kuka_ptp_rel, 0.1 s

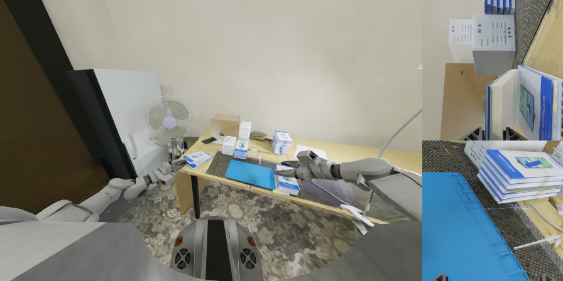R joints -109 -43 30 -122 8 -33 49, 281 -366 117, 74 34 -58, 59 -73 34, 69. L joints 60 36 21 -43 78 -51 38, 412 202 64, 73 -68 -3, -2 3 -100, 14. Base. Camera -242 27 565, 89 0 -46, 0 -100 0

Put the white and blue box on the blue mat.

R: GRIP(69.8)
L: PTP_REL {A1 2.98, A2 -0.52, A3 -1.49, A4 -4.68, A5 -1.89, A6 2.02, A7 -2.63}
L: GRIP(11.4)
